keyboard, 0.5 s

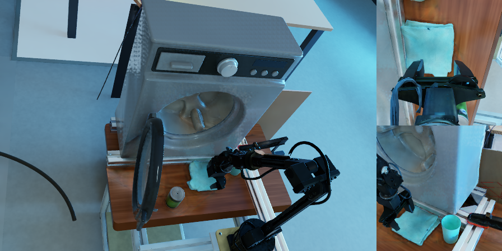R 354 855 510, -4 98 17, 26 18 -95, 50. Camera 918, 24 75 61, 95 -31 0

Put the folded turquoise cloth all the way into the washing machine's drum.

> a1 f3
